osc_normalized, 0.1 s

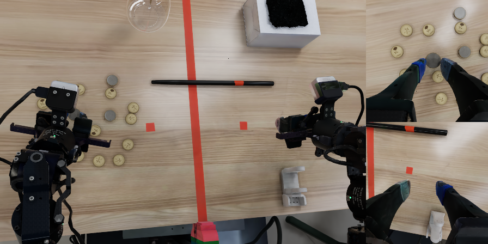R 279 -172 99, 41 12 -90, 12 -99 -8, 38. L 309 256 42, 60 -17 -78, -21 -98 5, 24. Camera 151 201 701, 20 -24 -95, -6 -97 23

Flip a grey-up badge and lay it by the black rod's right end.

[-0.008, 0.076, 0.029, 0.095, 0.073, -0.009, 0.19, -0.023, -0.041, 0.049, -0.080, -0.086, 0.000, 0.75]
